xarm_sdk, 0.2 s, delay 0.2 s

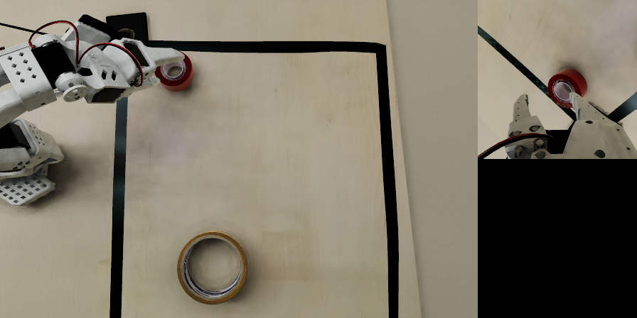R 185 116 78, 42 26 -87, -75 -44 -50, 43. Camera 289 -68 559, 0 14 -99, 100 0 0
arm.set_servo_cartesian([185.3, 116.4, 77.8, -150.3, 0.2, -59.2])
arm.set_gripper_position(314)

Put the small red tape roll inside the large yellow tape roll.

arm.set_servo_cartesian([185.4, 132.7, 66.8, -153.2, -0.2, -55.6])
arm.set_gripper_position(239)
